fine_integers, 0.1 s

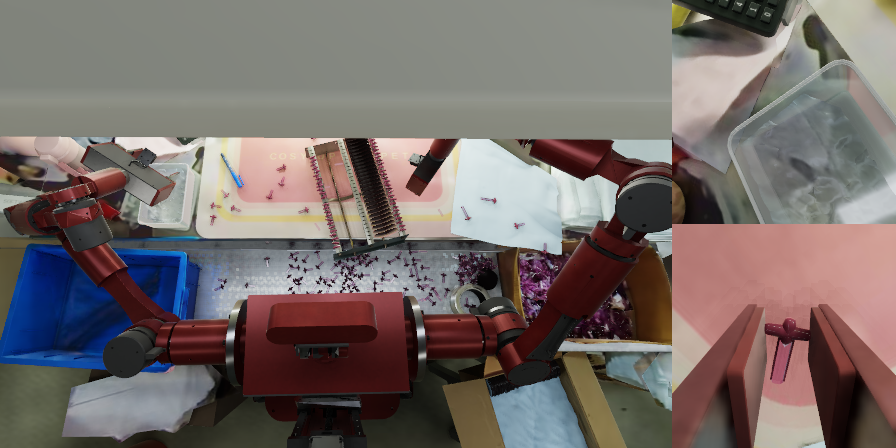R 434 -262 191, 0 0 -100, 80 -60 0, 17. L 448 414 279, 58 -2 -81, -50 -80 -34, 92. Base. Camera 66 -20 1036, 28 -1 -96, -2 -100 0
43416,-26167,19108,28088,14039,66,1694,44752,41386,27943,-26833,9105,-8736,9181,0,0,0

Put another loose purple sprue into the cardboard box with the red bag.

43269,-27074,19262,28101,13836,6,0,44753,41385,27943,-26837,9094,-8736,9177,0,0,4
